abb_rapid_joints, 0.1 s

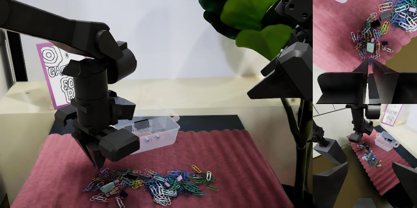R joints -8 45 67 -64 -7 -6, 136 -138 272, 42 61 -67, 82 -57 0, 86. L joints 11 102 77 -66 0 15, 252 115 69, 0 1 -100, -80 -60 0, 5. Camera -287 76 462, 88 -12 -45, -14 -99 0
T_ROB_R: MoveAbsJ [-7.9,45.5,66.8,-63.7,-7.4,-6.4], vmax, fine, tool0;
T_ROB_R: g_MoveTo 85.8;
T_ROB_L: MoveAbsJ [11.4,101.6,77.0,-65.7,0.0,15.5], vmax, fine, tool0;
T_ROB_L: g_MoveTo 5.3;

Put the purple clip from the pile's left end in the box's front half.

T_ROB_R: g_MoveTo 86.0;
T_ROB_L: MoveAbsJ [11.5,102.0,77.7,-66.0,0.1,14.9], vmax, fine, tool0;
T_ROB_L: g_MoveTo 0.0;
